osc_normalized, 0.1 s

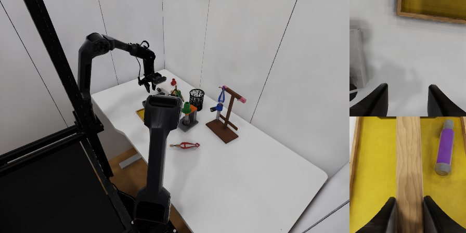R 299 111 63, 6 67 -74, 100 -5 4, 22. L 376 312 80, 2 4 -100, -100 -3 -2, 31. Camera -83 -512 696, 46 59 -67, 79 -61 0

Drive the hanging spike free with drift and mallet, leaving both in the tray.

[-0.002, 0.001, -0.001, -0.001, 0.012, -0.004, 1.00, 0.000, 0.000, 0.000, 0.000, 0.000, 0.000, 0.37]
